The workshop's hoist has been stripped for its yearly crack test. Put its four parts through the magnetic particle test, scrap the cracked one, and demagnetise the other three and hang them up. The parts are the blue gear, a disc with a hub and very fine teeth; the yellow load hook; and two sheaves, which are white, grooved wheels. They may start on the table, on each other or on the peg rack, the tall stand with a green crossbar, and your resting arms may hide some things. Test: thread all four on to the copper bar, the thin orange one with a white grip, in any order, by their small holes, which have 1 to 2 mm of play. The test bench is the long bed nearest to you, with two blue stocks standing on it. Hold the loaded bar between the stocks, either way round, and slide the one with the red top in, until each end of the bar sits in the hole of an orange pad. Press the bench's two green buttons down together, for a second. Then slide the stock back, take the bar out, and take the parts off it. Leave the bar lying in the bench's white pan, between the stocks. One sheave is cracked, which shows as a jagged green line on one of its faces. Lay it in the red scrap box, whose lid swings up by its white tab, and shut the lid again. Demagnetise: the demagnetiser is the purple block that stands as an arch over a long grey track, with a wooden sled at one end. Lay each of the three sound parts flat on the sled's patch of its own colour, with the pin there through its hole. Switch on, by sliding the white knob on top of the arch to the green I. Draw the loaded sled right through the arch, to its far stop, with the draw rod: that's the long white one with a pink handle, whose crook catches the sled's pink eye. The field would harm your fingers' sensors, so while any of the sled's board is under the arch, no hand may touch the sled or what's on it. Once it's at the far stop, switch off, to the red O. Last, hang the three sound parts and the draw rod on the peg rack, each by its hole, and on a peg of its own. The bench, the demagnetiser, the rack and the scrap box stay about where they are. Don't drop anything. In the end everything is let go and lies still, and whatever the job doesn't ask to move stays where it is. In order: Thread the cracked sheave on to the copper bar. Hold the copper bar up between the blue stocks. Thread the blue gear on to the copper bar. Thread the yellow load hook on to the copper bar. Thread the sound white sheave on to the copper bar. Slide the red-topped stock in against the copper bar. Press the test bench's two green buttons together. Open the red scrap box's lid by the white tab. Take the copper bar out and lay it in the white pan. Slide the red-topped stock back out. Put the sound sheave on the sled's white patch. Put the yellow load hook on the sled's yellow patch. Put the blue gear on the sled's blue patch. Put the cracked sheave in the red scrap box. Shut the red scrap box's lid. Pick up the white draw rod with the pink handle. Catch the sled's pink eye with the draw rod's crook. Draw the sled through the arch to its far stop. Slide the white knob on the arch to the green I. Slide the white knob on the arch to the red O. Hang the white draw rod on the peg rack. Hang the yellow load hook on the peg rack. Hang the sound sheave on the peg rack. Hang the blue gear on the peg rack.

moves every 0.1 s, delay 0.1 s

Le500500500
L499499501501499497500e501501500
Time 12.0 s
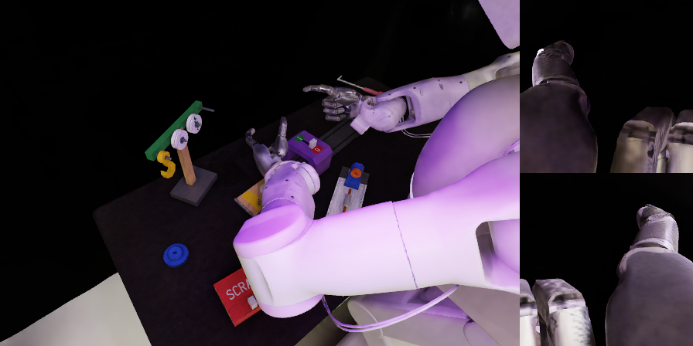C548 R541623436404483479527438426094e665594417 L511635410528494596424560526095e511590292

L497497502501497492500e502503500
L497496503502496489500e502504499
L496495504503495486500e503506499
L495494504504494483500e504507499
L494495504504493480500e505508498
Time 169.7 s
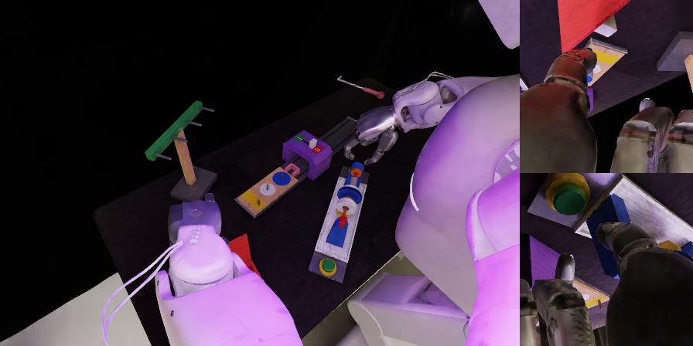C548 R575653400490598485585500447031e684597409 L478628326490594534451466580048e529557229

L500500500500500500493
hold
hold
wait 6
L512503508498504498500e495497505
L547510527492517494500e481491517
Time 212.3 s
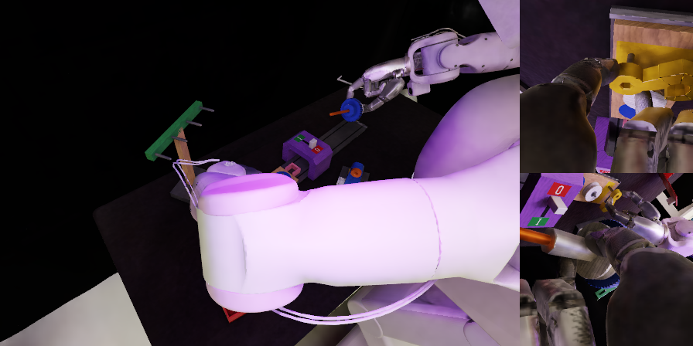C548 R569619415458582461559492420014e689575417 L501660369513599510497491600025e503564285

L500503500
L500504500
L499504500
L499503500
L500503500
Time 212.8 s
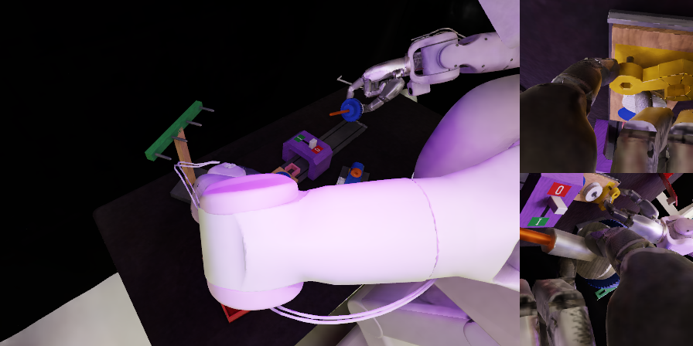C548 R569619415458582461559492420014e689575417 L501662369513599510497491600025e503564286

L500504500
L500504500
L500504500e500498505
L500503500e500497505
L500502500
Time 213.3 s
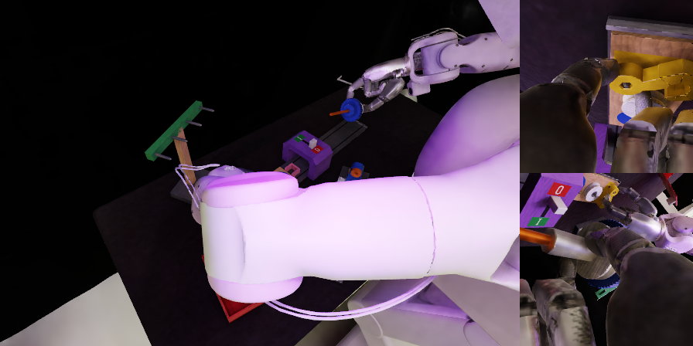C548 R569619415458582461559492420014e689575417 L501664369513599510497491600025e503565287

L500503500
L500504500
L500504500
L500503500
hold
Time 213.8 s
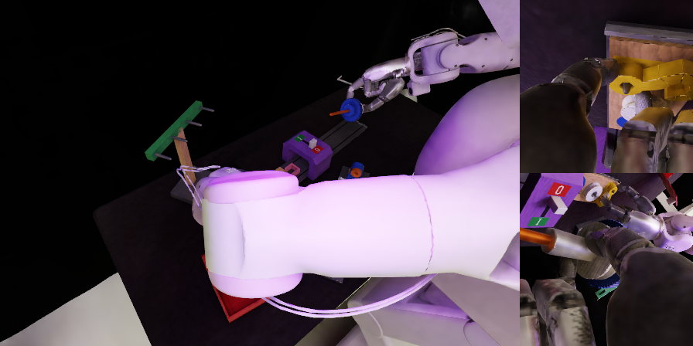C548 R569619415458582461559492420014e689575417 L501665369513599510497491600025e503565288

hold
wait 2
L500500500500500500515
L500500500500500500515
L500500500500500500513
hold
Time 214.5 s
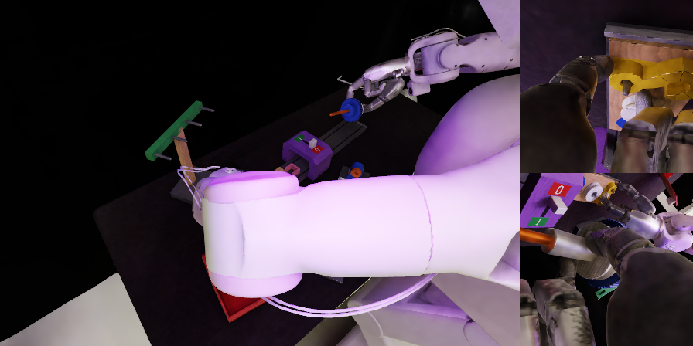C548 R569619415458582461559492420014e689575417 L501665369513599510497491600035e503565288

hold
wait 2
L500486500
L500472500
L498468500
L499469500
